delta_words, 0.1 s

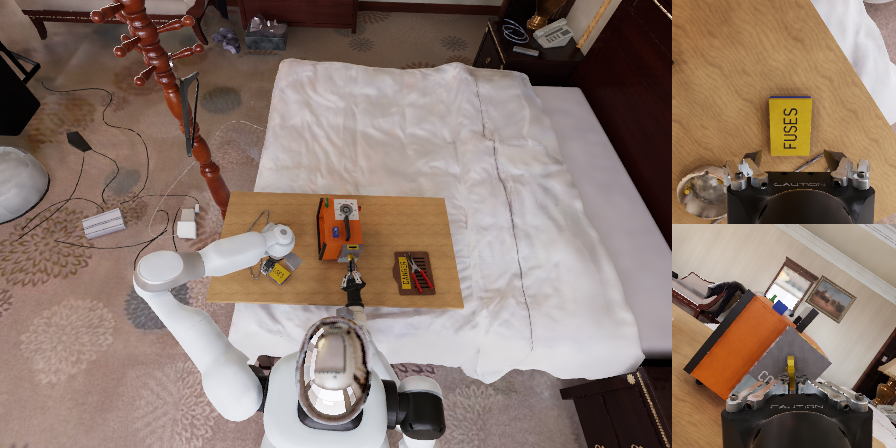R 87 1188 593, -3 -1 100, 83 -55 2, 7. L -213 1229 587, -21 96 16, -62 0 -78, 77. Camera 1411, 2 84 54, 100 -2 0

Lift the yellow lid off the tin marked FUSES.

R up 2 near 1 tipnear 3 cw 1 tipleft 9 close 7 L right 0 tipaway 0 open 1
